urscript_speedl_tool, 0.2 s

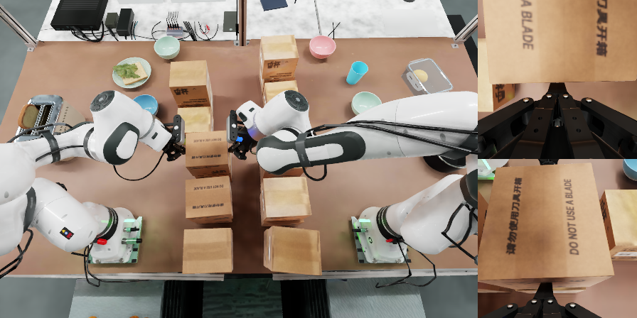R -37 808 344, -50 87 -1, -4 -1 100, 0. L -213 808 339, 34 94 1, 4 -1 -100, 1. Camera 1025, -1 93 36, 100 1 0

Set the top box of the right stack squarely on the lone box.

speedl(in_tool([-0.013, -0.003, 0.024, 0.00, -0.02, 0.03]), a=5) # right
rq_move(255) # right
speedl(in_tool([-0.012, 0.003, 0.025, 0.00, 0.02, 0.00]), a=5) # left
rq_move(255) # left
